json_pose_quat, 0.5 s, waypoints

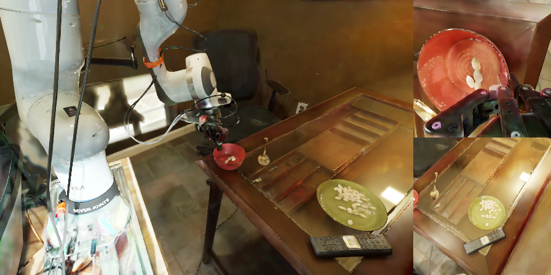R 422 98 40, 8 -30 -95, -23 92 -31, 4. Camera 100 -485 577, 34 73 -59, 89 -45 -3
{"arm": {"position": [0.422, 0.098, 0.040], "rotation": [0.020, -0.123, 0.980, -0.157], "gripper": 0.004}}

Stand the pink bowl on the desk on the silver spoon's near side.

{"arm": {"position": [0.422, 0.098, 0.041], "rotation": [0.019, -0.123, 0.980, -0.154], "gripper": 0.032}}
